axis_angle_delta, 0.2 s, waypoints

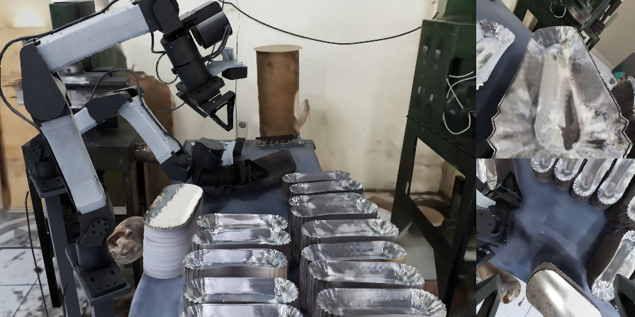R 273 -307 295, 45 2 -89, -2 -100 -3, 98. L 496 -150 47, 98 -6 -19, 6 -83 55, 59. Camera -151 -1054 554, 50 78 -38, 84 -54 0

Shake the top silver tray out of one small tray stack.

right position: 0.0 0.0 0.0
left position: -1.6 0.2 0.2; rotation: 1.00 0.01 0.03 29.3; gripper: 5.2
